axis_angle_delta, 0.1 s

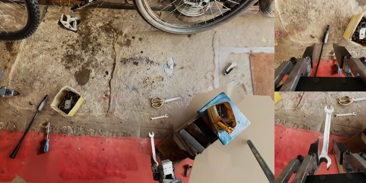R 256 -262 146, 59 29 -75, 30 -94 -13, 29. L 494 366 224, 14 -6 -99, -11 -99 5, 36. Camera 322 -163 1028, 25 -1 -97, 4 -100 2

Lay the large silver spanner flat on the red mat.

right position: -2.0 1.3 -1.8; rotation: -0.28 0.02 0.96 5.5; gripper: 0.0
left position: 0.0 0.0 0.0; gripper: 3.6
